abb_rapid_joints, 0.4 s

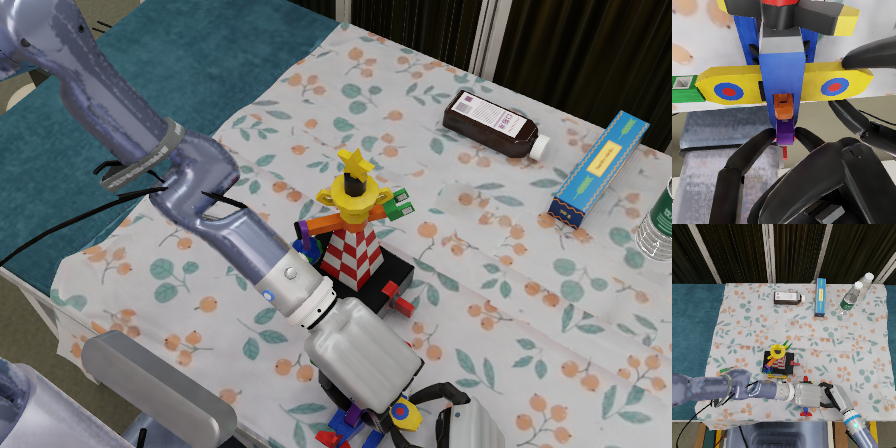R joints -25 -106 48 -96 8 -12 -111, 279 -162 49, 2 96 -27, 100 -2 -1, 31, tips -36 69 128, -36 122 136, -33 84 80, -50 84 71, -68 90 65. L joints -87 -96 -3 -76 112 33 -13, 246 -116 68, -54 -4 -84, -3 -100 6, 13, tips 45 73 127, 49 111 133, 39 83 79, 54 84 68, 70 91 59. Camera 9 -247 822, 48 32 -82, 55 -83 0
T_ROB_R: MoveAbsJ [-25.1,-105.6,47.6,-95.7,8.1,-12.3,-110.7], vmax, fine, tool0;
T_ROB_R: g_MoveTo 30.9;
T_ROB_R: Set_thumb [-36.4,69.0,128.5];
T_ROB_R: Set_index [-36.4,121.9,135.6];
T_ROB_R: Set_middle [-33.2,83.8,79.5];
T_ROB_R: Set_ring [-49.7,84.2,71.3];
T_ROB_R: Set_little [-67.7,89.7,64.5];
T_ROB_L: MoveAbsJ [-87.0,-95.9,-3.2,-76.2,112.5,33.3,-13.3], vmax, fine, tool0;
T_ROB_L: g_MoveTo 12.9;
T_ROB_L: Set_thumb [45.2,72.8,127.3];
T_ROB_L: Set_index [49.3,110.6,132.8];
T_ROB_L: Set_middle [39.2,83.1,79.5];
T_ROB_L: Set_ring [53.9,84.5,68.4];
T_ROB_L: Set_little [69.9,91.3,58.9];

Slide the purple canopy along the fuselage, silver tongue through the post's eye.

T_ROB_R: g_MoveTo 0.0;
T_ROB_R: Set_thumb [-36.4,68.3,128.6];
T_ROB_R: Set_index [-36.4,121.6,135.5];
T_ROB_R: Set_ring [-49.8,84.2,71.3];
T_ROB_L: MoveAbsJ [-88.2,-96.1,-1.9,-73.3,113.6,35.0,-16.1], vmax, fine, tool0;
T_ROB_L: g_MoveTo 0.0;
T_ROB_L: Set_thumb [45.3,72.5,127.4];
T_ROB_L: Set_middle [39.3,83.1,79.6];
